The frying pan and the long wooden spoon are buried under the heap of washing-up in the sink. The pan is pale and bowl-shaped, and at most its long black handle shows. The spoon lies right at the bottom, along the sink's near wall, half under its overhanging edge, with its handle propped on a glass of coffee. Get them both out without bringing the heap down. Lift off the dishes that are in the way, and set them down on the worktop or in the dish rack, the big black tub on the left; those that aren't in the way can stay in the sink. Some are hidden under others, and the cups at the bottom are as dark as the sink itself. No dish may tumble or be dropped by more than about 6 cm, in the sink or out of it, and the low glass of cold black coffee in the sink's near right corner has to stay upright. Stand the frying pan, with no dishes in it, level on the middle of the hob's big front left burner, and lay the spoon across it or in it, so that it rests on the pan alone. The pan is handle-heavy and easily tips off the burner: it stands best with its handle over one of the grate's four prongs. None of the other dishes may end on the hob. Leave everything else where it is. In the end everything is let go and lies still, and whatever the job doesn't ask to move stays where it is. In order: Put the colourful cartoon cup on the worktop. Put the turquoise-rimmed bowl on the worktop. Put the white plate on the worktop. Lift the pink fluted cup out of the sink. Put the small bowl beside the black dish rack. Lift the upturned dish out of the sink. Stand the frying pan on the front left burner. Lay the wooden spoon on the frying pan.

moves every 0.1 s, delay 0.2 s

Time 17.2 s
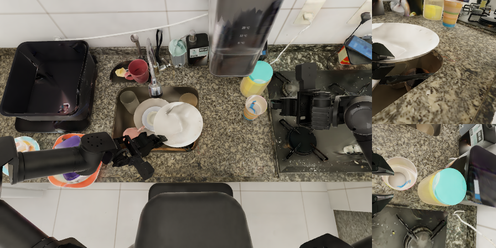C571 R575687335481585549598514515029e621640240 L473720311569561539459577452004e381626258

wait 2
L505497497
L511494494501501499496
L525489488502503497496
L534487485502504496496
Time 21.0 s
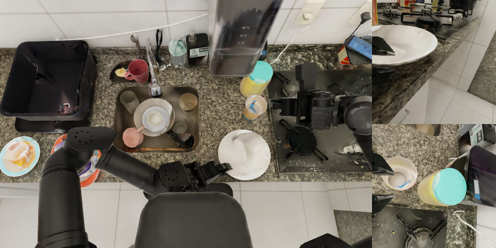C571 R575687335481585549598514515029e621640240 L535721281578557527453581465019e420647280

L476487501498500500500
L479492508495500501500
L479496517494499502500
L479495521493499502500
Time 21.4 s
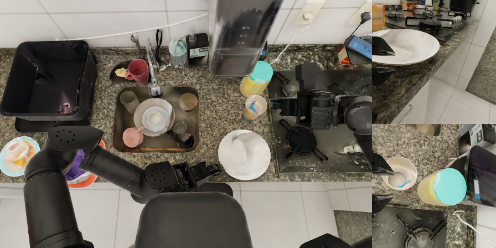C571 R575687335481585549598514515029e621640240 L527716280578557525453580463019e411642278

L471498527492496503500
L464498531492493504500
L452501534492488505500
L444502536492484506500
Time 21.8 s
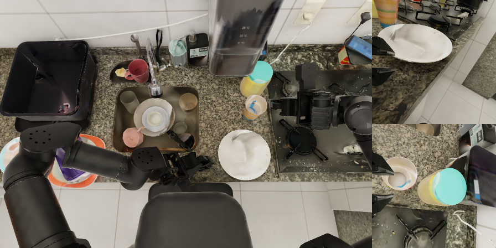C571 R575687335481585549598514515029e621640240 L514715288574564520451572450019e400635274

L439505535493481507500
L439505534494481507500
L438508531493481507500
L437510532494480507500
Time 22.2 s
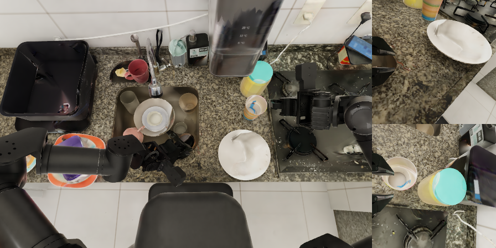C571 R575687335481585549598514515029e621640240 L491717301562573529460560431019e388630265

L436513531494480508500
L436516528494480508500
L436518527494480507505
L436519526494480507505
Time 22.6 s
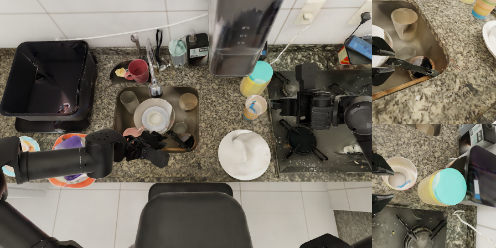C571 R575687335481585549598514515029e621640240 L469722311547581535473551418019e381628258

L437520524495480507500
L439521522495481507500
L448519519496484506500
L457517517497487506500
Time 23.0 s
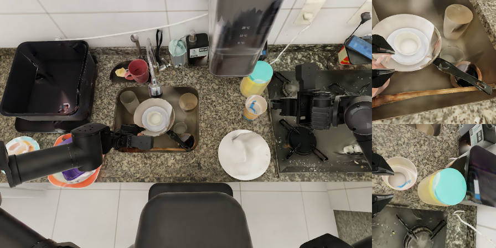C571 R575687335481585549598514515029e621640240 L441731321526589538495541409023e379628254

L471513511497491504500
L481510508498494502500
L491505504499497501500
L497502501
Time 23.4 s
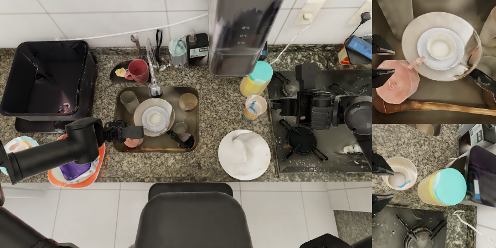C571 R575687335481585549598514515029e621640240 L428736326516591537506537407023e379629255

hold
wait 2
L500507502
L501514505
L503520507501500499500
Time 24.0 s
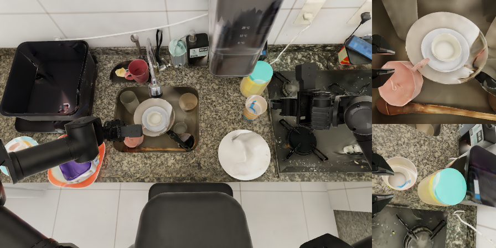C571 R575687335481585549598514515029e621640240 L427737327515592537506537407023e380630256

L503523508
L502523506
L502519506
L500511503500500499477
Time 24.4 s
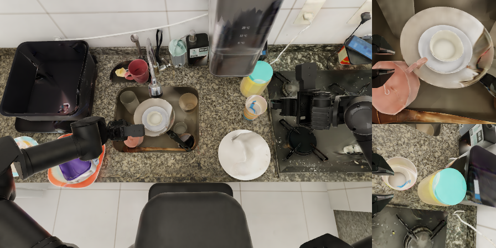C571 R575687335481585549598514515029e621640240 L429745330516591538507537408023e383634259

L499504501500500499477
L499501500500500500486
L498501499
hold
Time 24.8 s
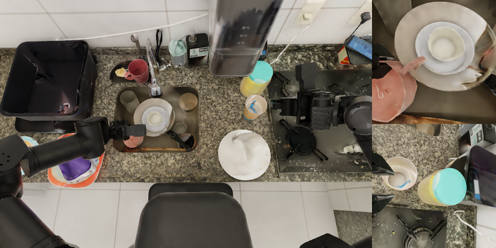C571 R575687335481585549598514515029e621640240 L429748331517591538507538408002e385636260

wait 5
L498497498
L496494497
L496491497
L498489498
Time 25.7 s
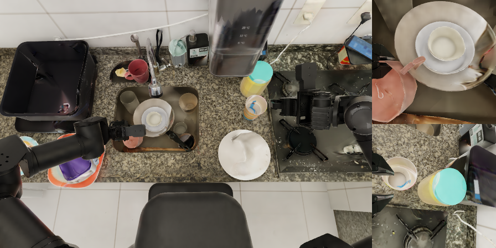C571 R575687335481585549598514515029e621640240 L428747330516591537507537407002e384635259

L498487498
L498485498
L499483498500502500498
L501481498
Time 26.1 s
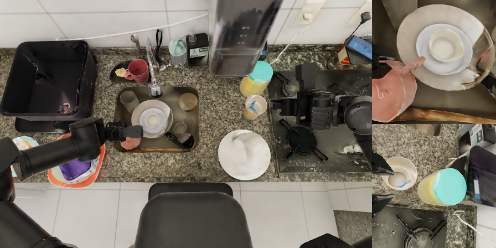C571 R575687335481585549598514515029e621640240 L426743328516591537507536407002e382633257

L505475500500505502498
L509471501500507503498
L511472504500508503498
L509478503500507503498
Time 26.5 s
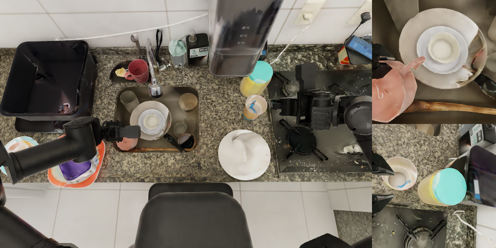C571 R575687335481585549598514515029e621640240 L427735326515593534500535406002e379629255

L506487503501504502498
L504494502
L502498501
L503498502
